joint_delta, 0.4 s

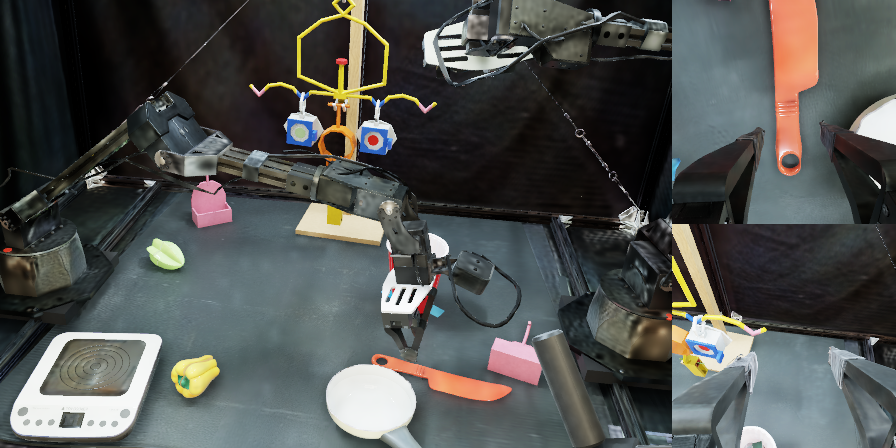R joints 9 -17 12 -63 96 82, 145 -182 385, 89 9 -45, 14 -99 8, 53. L joints -8 51 -45 -1 69 2, -94 -142 50, -5 -24 -97, -98 21 0, 41. Camera -808 -98 618, 88 9 -47, 12 -99 4

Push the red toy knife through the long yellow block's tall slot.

R500500500500500500499 L500529487502485499501
